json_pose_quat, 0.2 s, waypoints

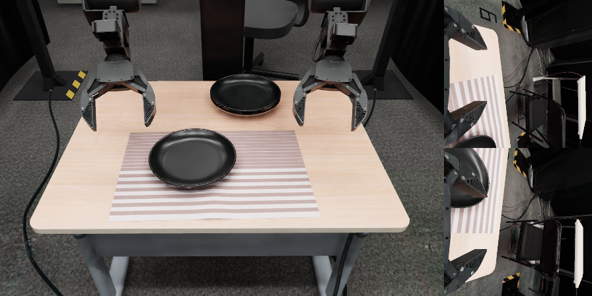R 478 -226 139, 80 11 -59, 13 -99 -1, 105. L 474 215 135, 79 -13 -60, -15 -99 1, 104. Camera 1074 -10 607, -76 0 -65, 1 100 0
{"right": {"position": [0.478, -0.226, 0.139], "rotation": [0.033, -0.891, -0.055, -0.450], "gripper": 0.105}, "left": {"position": [0.474, 0.215, 0.135], "rotation": [0.041, 0.892, -0.065, 0.445], "gripper": 0.104}}

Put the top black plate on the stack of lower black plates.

{"right": {"position": [0.463, -0.222, 0.130], "rotation": [0.072, -0.903, -0.013, -0.423], "gripper": 0.063}, "left": {"position": [0.472, 0.213, 0.134], "rotation": [0.037, 0.907, -0.055, 0.417], "gripper": 0.062}}
